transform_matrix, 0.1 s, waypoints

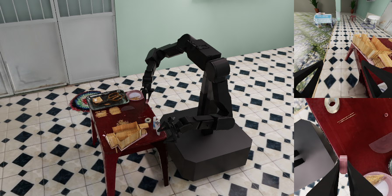R 343 -152 56, 16 33 -93, 87 -48 -2, 18. L 422 334 129, 93 -2 -36, -1 -100 3, 99. Camera 910 1424 1223, -28 -78 -56, -94 34 0
right matrix: 0.458 0.875 0.157 0.343 0.812 -0.484 0.327 -0.152 0.362 -0.022 -0.932 0.056; gripper: 0.018
left matrix: 0.361 -0.009 0.933 0.422 0.022 -1.000 -0.018 0.334 0.932 0.027 -0.360 0.129; gripper: 0.099

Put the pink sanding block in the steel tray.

right matrix: 0.525 0.823 0.216 0.392 0.763 -0.567 0.309 -0.175 0.377 0.003 -0.926 0.078; gripper: 0.012
left matrix: 0.364 -0.005 0.931 0.422 0.025 -1.000 -0.015 0.334 0.931 0.028 -0.364 0.129
